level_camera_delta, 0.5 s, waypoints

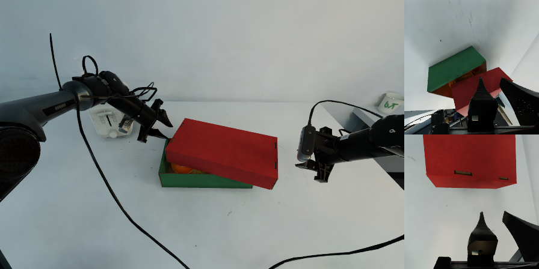R 298 380 316, -19 86 48, 33 -41 85, 42. L -112 378 423, 53 82 22, 26 -41 88, 39. Camera 512, 1 68 73, 100 -2 0

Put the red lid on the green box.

R465498489490489512498 L498499499503499503501
